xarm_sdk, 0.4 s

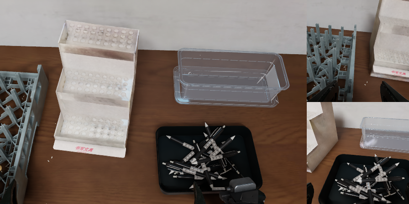R 240 -216 188, 96 14 -26, 14 -99 0, 95. L 246 222 175, 98 -9 -20, -6 -99 13, 43. Camera 2 -7 879, 53 -10 -84, -4 -100 9
right.set_servo_cartesian([239.7, -216.0, 187.7, -179.5, -74.8, 7.8])
right.set_gripper_position(850)
left.set_servo_cartesian([246.0, 222.4, 175.4, 146.9, -76.2, 28.8])
left.set_gripper_position(386)

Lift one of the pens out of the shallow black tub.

right.set_servo_cartesian([279.9, -238.1, 221.6, -180.2, -40.7, 2.9])
left.set_servo_cartesian([263.6, 113.5, 226.0, 164.6, -76.7, 6.1])
left.set_gripper_position(254)
